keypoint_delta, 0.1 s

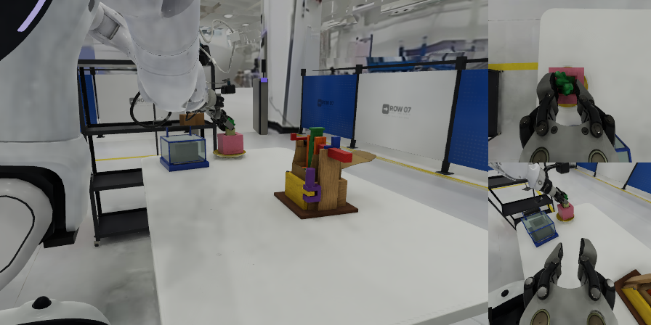R -82 57 807, 17 25 95, 98 -2 -18, 31. L -53 154 1179, 71 67 22, 33 -4 -94, 29. Camera 267, 0 24 97, 100 0 0

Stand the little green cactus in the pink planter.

R500500500496500501505500499 L500509498495502510502501490
